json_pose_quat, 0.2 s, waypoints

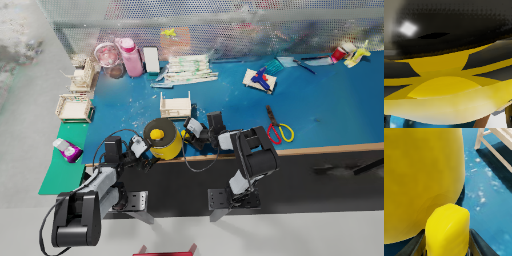R 274 -42 36, 30 75 -59, 92 -39 -2, 36. L 205 114 44, 49 -69 -53, -81 -59 1, 98. Camera -161 -34 940, 47 -3 -88, -3 -100 2
{"right": {"position": [0.274, -0.042, 0.036], "rotation": [0.258, -0.745, -0.490, -0.372], "gripper": 0.036}, "left": {"position": [0.205, 0.114, 0.044], "rotation": [0.224, 0.780, -0.397, 0.429], "gripper": 0.098}}

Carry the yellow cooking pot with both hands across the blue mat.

{"right": {"position": [0.273, -0.043, 0.030], "rotation": [0.263, -0.747, -0.487, -0.368], "gripper": 0.000}, "left": {"position": [0.206, 0.114, 0.044], "rotation": [0.228, 0.780, -0.396, 0.428]}}
